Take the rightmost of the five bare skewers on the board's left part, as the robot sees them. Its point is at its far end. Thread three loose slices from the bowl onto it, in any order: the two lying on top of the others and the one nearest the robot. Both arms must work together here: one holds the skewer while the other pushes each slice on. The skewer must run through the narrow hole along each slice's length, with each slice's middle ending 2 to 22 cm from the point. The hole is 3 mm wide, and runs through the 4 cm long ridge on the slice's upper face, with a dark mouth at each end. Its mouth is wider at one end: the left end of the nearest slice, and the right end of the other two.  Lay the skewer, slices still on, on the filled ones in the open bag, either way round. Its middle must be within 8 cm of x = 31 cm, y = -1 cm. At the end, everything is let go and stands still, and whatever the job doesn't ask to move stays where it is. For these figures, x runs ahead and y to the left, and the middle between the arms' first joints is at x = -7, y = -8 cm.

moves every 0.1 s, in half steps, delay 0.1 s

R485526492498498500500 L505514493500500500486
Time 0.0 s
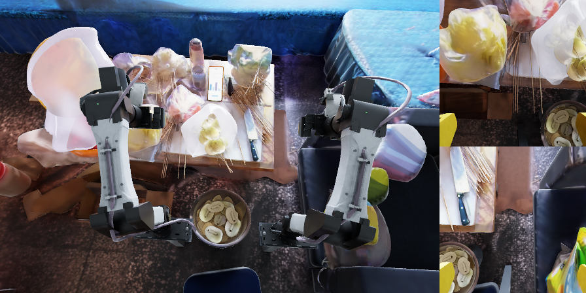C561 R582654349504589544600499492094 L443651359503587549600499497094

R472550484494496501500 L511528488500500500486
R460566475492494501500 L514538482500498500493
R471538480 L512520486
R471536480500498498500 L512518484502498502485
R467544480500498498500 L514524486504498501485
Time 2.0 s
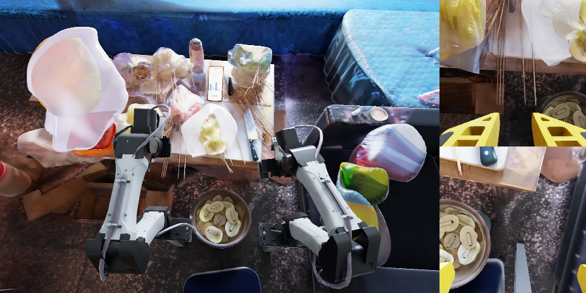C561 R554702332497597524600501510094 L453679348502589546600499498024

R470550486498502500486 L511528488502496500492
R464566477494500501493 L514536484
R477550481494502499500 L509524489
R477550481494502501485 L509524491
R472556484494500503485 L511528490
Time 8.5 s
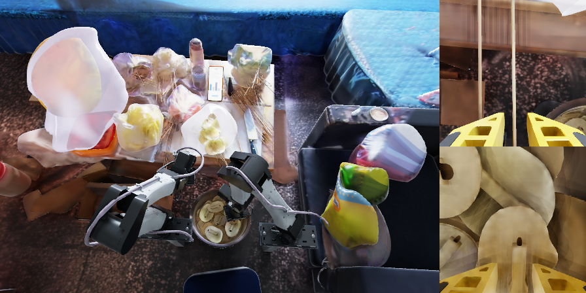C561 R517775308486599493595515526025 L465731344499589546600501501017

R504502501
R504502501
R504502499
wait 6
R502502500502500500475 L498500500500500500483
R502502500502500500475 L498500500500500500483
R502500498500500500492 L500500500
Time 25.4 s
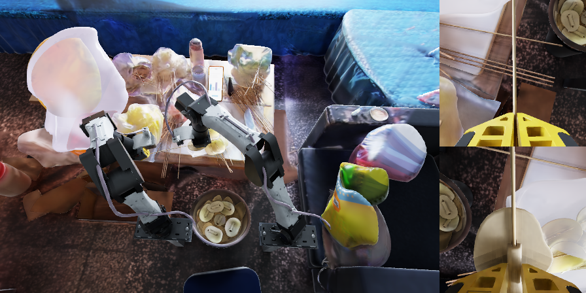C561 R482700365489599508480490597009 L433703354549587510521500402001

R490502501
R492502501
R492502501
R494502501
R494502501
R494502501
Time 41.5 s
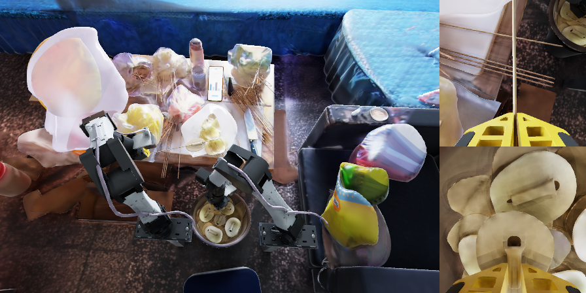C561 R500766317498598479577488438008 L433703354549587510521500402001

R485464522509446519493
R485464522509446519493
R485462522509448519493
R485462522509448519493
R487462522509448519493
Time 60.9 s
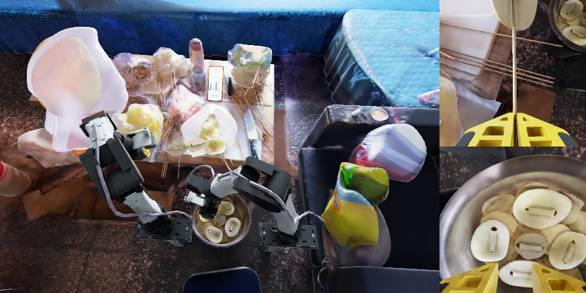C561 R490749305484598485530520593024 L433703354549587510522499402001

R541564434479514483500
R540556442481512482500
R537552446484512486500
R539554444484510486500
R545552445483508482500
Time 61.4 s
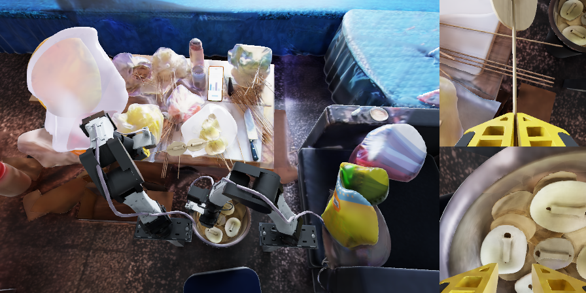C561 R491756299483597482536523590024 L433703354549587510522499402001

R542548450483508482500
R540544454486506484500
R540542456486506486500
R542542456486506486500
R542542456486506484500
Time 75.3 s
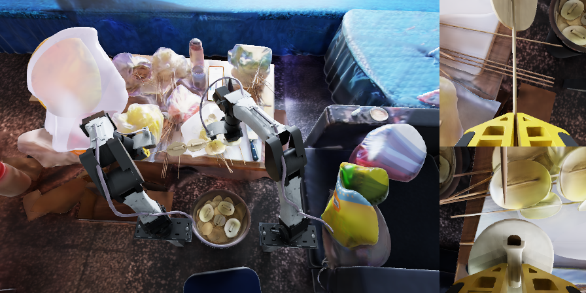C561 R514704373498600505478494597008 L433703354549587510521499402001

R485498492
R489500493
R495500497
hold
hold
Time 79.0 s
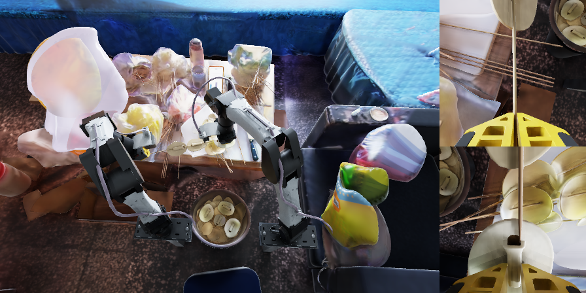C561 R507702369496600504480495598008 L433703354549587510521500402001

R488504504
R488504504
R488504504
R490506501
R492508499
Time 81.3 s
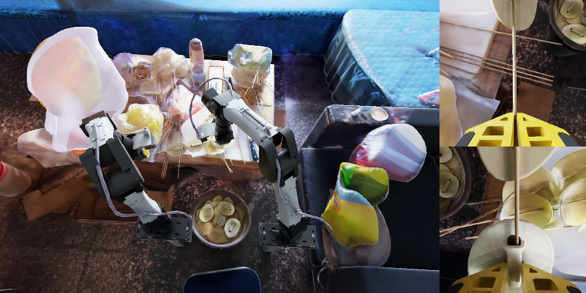C561 R505703369497600503480496598009 L432704354548587510522499402001

R473492494 L504498501
R471492496 L504498501
R475494495
R471494496
R471494494
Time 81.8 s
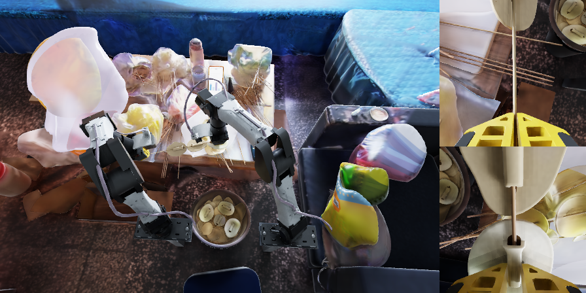C561 R499703369497600504480495598009 L433703354549587510522499402001

R475494493
R479494495
R479494495
R477494495
R477494493
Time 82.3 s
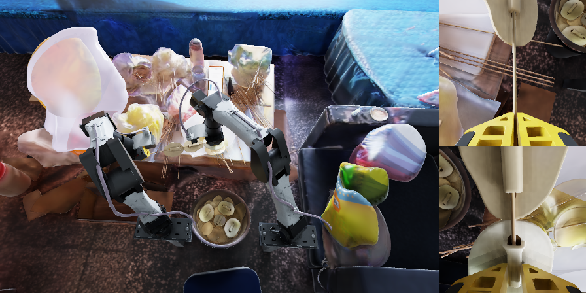C561 R495703368497600504480495598009 L433703354549587510522499402001

R477494495502500500500
R483494496
R489494495
R494494497
R495494497
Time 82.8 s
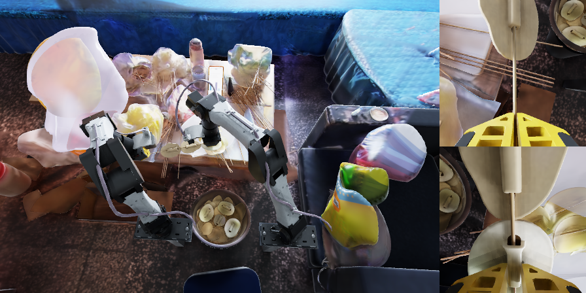C561 R493703368497600504481495598009 L433703354549587510522499402001

R495494497
R495494497
R494494499
R496496501
R498496500
hold
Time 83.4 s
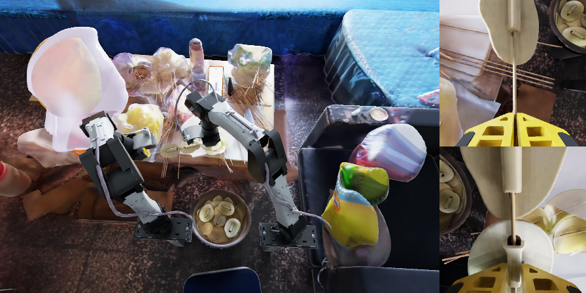C561 R493703367497600505480495598009 L433703354549586510522499402001

hold
R500498500500500502514
R500498500500500502514
R502498500498500500508
hold
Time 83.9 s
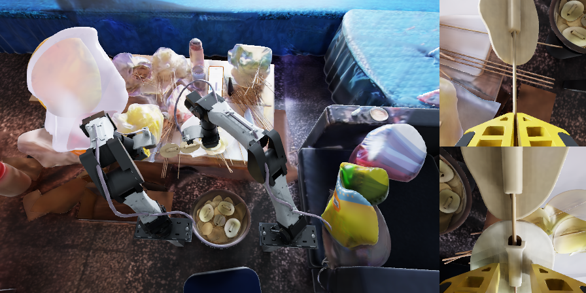C561 R493702367497600505480495598022 L433703354549586511522500402001

hold
hold
R504488499500500500511
R510474497500500500511
R512460498500500502506
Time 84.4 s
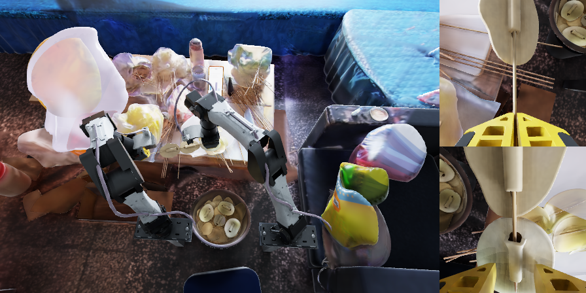C561 R493701367498600504480496598033 L433703354549586510522500402001

R512450500
R506460503
R503472504
R504484501
R504484501
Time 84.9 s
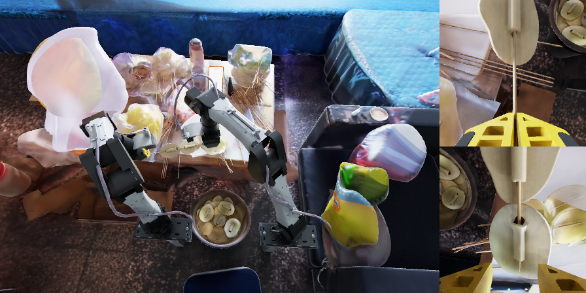C561 R493697366498600504480496598033 L433703354549587510521499402001

R504484501
R504484501
R504484501
R504486501
R502486502
R502486502
R500488500
R500494500
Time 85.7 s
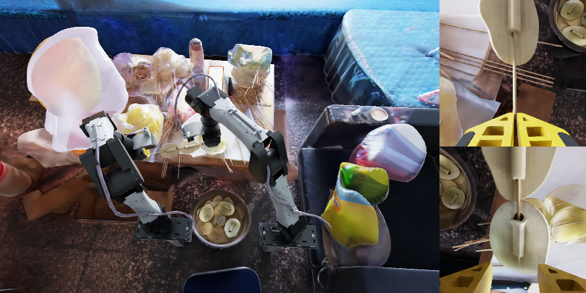C561 R494695366497600504480495598033 L433703354549587510521499402001

hold
hold
hold
R526486496
R551470491
R574460484
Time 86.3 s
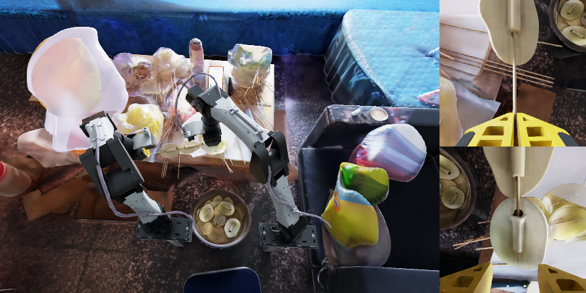C561 R496692366495600505480494598033 L433703354549587510521499402001

R559476486
R560496480495504495500
R567514475491510493500
R581516473489514493500
R561510486494512497500
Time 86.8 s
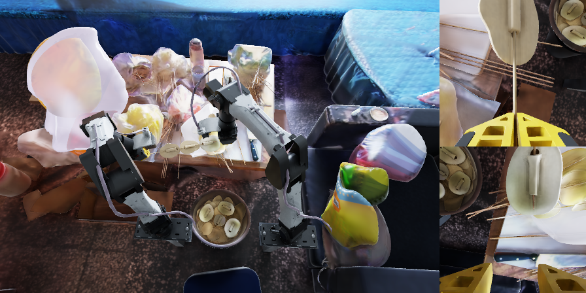C561 R512686363497600505486495599033 L433703354549587510521499402001

R559508486496512499500
R564512479494514499500
R579514473492516497500
R560512482494512497500
R558512484495512497500 L515498490500490500500
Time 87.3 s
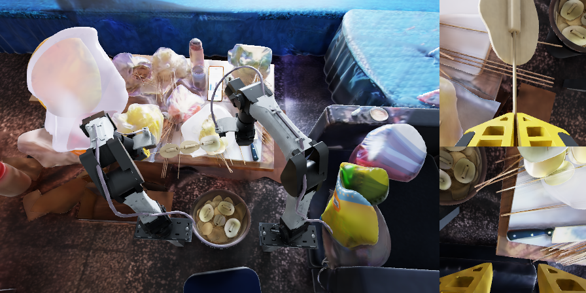C561 R526683360496600506497494600033 L433703354549587510521499402001

R566516479494514497500 L530498482500480498500
R579516475492516497500 L541496476500472498500
R560514484494512497500 L534496485499476496500
R558514482494510497500 L539496487499474494500
R565516477490512497500 L540498484501472492500
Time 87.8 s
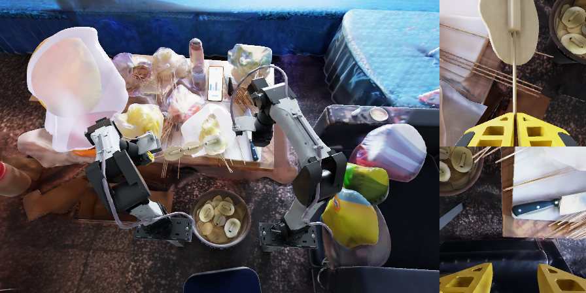C561 R539681358496600506508494600033 L438703349546587517534500406001

R579516473490516497500 L549496477501468492500
R560514478490510497500 L539494487501474492500
R557516474490510497500 L539496489499472490500
R565518475490512497500 L543500486499470490500
R579516471488516498500 L549498477499466490500
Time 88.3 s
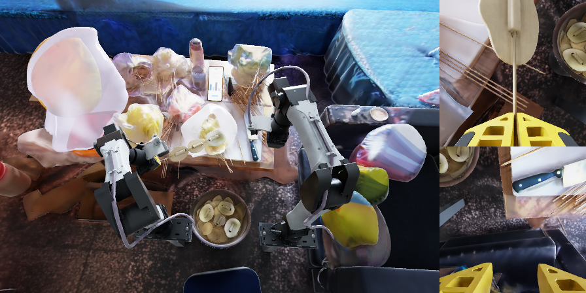C561 R553679355497600507519494598033 L446703344542587526549502413001

R557516476490510497500 L537496487499474490500
R528520482490502499500 L544498484498466488500
R506524487490498499500 L558502478498458488500
R500526488488496500500 L572498466496450488500
R499526490488498500500 L570498468494442489500
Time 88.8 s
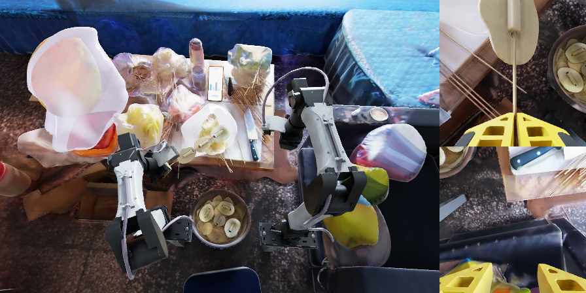C561 R561678353498600507524494597033 L458701338539584538563505423001

R499524490488498500500 L565504471490436489500
R499526490490500499500 L559508474487428492500
R499522492490500499500 L554510480485422494500
R499516496492500499500 L547512488488416498500
R498510502 L540508499492410499500
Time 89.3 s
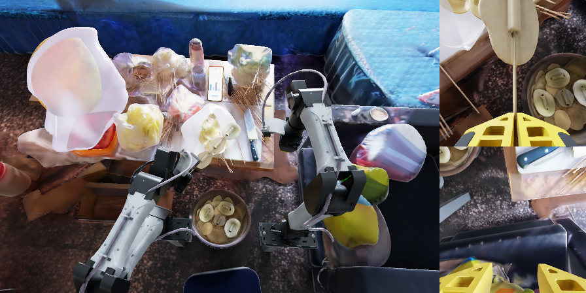C561 R561680352498600504524497597033 L477701329534584542579500438001

R500510502 L540504509498406502500
R500506500 L543496518504406501500
L556478527514410498500
L566468527517414494500
L571468520517420494500
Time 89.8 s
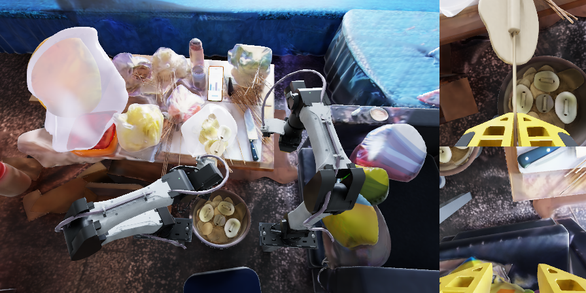C561 R561681352498600502524498597033 L489705325508590544597503475001

L573476518519424491500
L577482518519428489500
L556506525515446490500
L538528527511464490500
L516532540507482493500
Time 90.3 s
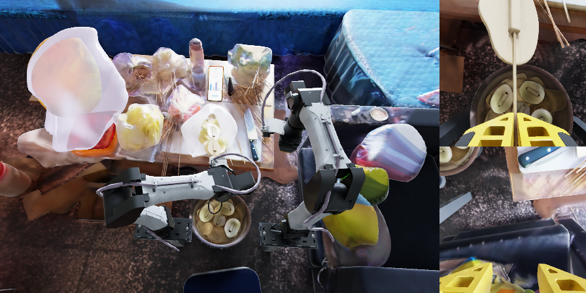C561 R561681352498600502524499597033 L501708325493589545599503510001

L503532548506490499500
L485532555505496505500
L483530555504500512500
L485520540504504512500
L488524530506506511500
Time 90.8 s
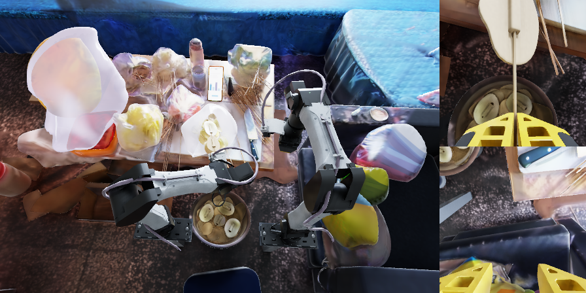C561 R561681352498600502524499597033 L502712333494589545599498517001

L491530521508506511500
L488534518508502513500
L486534516508502513500
L488528516510500511500
L488518516510500511500
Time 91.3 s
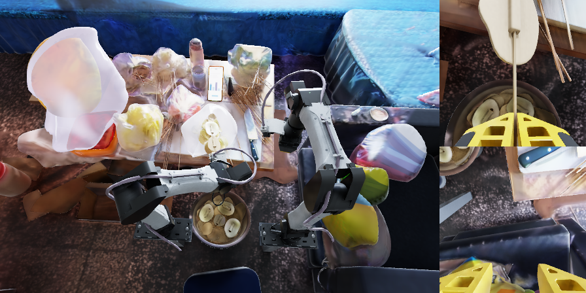C561 R561681352498600502524499597033 L503717334496589546599497514001

L488518516510500513500
L488520516512500511500
L488524516512500511500
L487522512510500513500
L487518512508500513500
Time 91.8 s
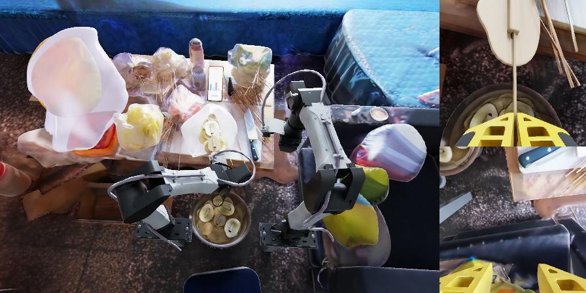C561 R561681352498600502524499597033 L502720336495587549599497515001

L487514510508500511500
L489512510505500509500
L489510508505500509500
L489510508505500509500
L491510507505500509500
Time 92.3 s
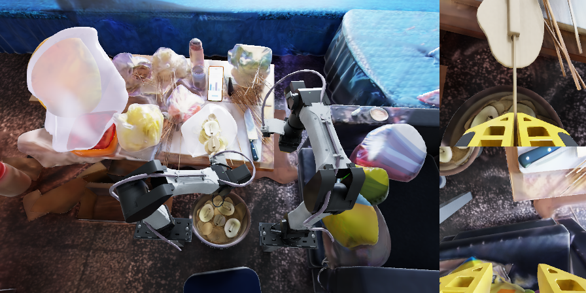C561 R561681352498600502524499597033 L502721336494587550599498515001

L491508507503500510500
L495504505503500506500
L498500502
hold
hold
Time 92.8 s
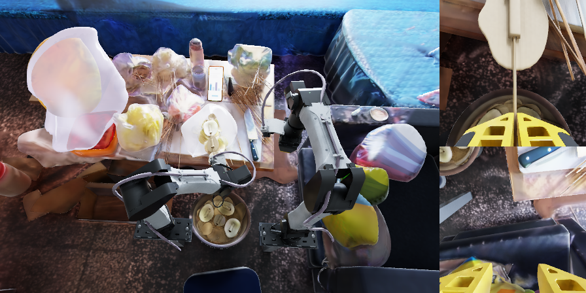C561 R561681352498600502524499597033 L501722337491586551599501515001

hold
L500498502502500500520
L500498502502500500520
L500498502500500500513
hold
hold
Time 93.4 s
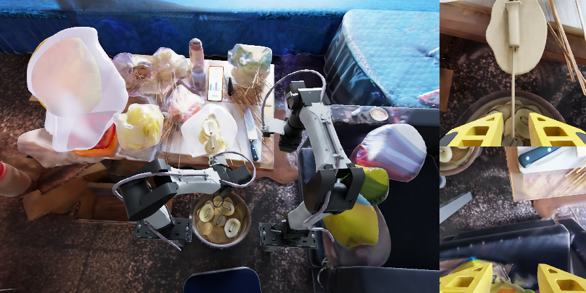C561 R561681352498600502524499597033 L501722337491585551599502515019

hold
L502486488
L505472477
L510458470
L521444473505498489500
L501428496506496485500
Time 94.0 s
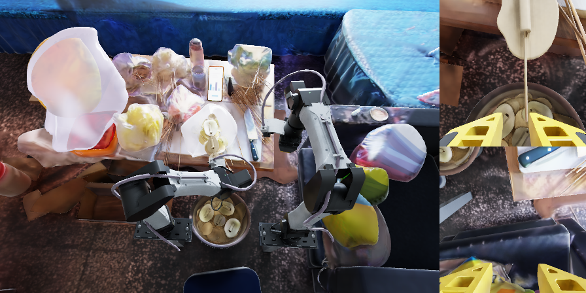C561 R561681352498600502524499597033 L498720332487586549599508512019

L476420515506494485500
L448414531506496487500
L427414540505498491500
L415420540
L410428535498506498500
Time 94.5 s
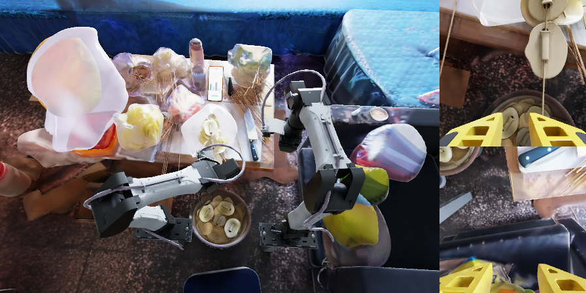C561 R561681352498600502524499597033 L486704337489584553598500519019

L412432532496510501500
L416430532496514499500
L422422535498516498500
L426414536499518496500
L461438524499520496500
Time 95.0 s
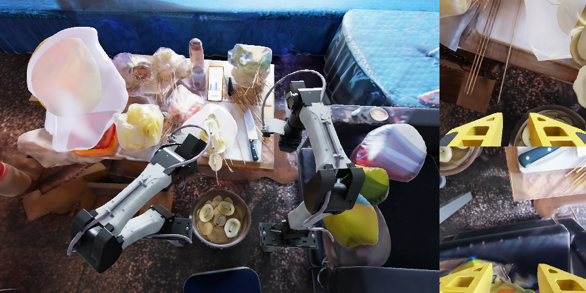C561 R561681352498600502524499597033 L463691345485585550597503524019

L493462511499522496500
L514480500499518494500
L512480500501510494500
L510478503503506494500
L508478503503504492500
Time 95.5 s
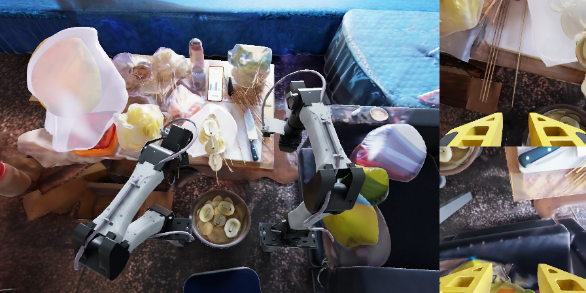C561 R561681352498600502524499597033 L461689345489586549599504515019

L508480503505502493500
L504488501503500495500
L502494502
hold
hold
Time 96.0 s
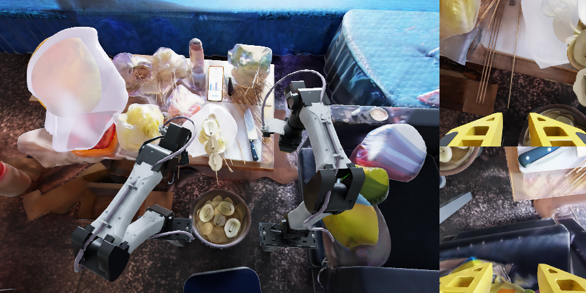C561 R561681352498600502524499597033 L462687346492586551599501514019

hold
hold
hold
hold
hold
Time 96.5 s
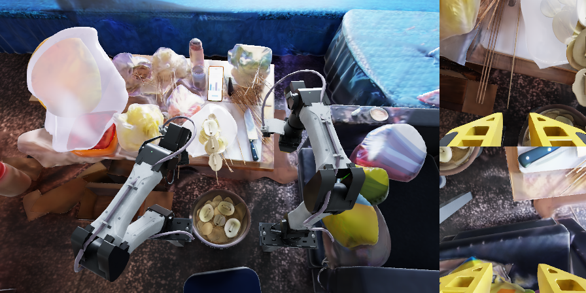C561 R561681352498600502524499597033 L462687346492586551599501514019

hold
hold
hold
hold
hold
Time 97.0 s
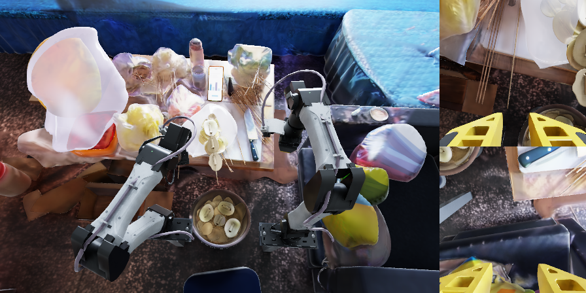C561 R561681352498600502524499597033 L462687346492586551599501514019

hold
hold
hold
hold
hold
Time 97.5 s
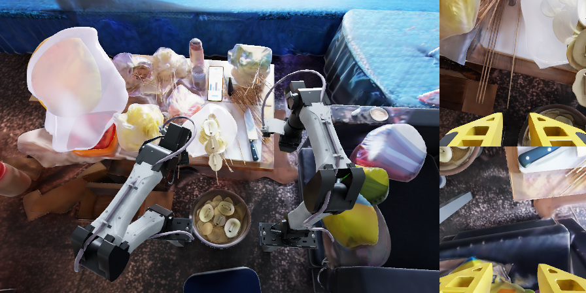C561 R561681352498600502524499597033 L462687346492586551599501514019

done
